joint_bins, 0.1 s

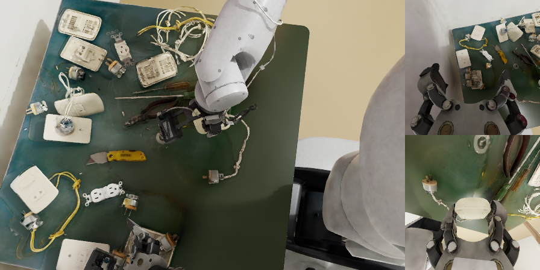R joints -7 -58 -19 -99 -1 38 55, 359 -94 95, 9 6 -99, 54 -84 0, 73. L joints 89 -84 -93 -126 78 -7 -65, 456 241 265, 79 -12 -60, -17 -99 -2, 121. Camera 308 160 944, 6 -25 -97, -97 -23 0

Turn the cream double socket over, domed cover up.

127 139 127 115 121 128 116 139 128 128 128 128 128 128 128 255
